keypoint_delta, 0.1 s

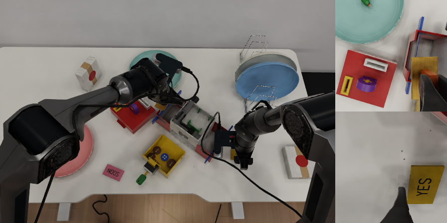R 257 831 263, 17 98 -2, 12 -1 99, 55. L 2 694 392, 14 95 28, 89 0 -45, 10. Camera 854, 2 90 44, 100 -2 0

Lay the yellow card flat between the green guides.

R504515500499500492503502501 L500500500491500505509500496
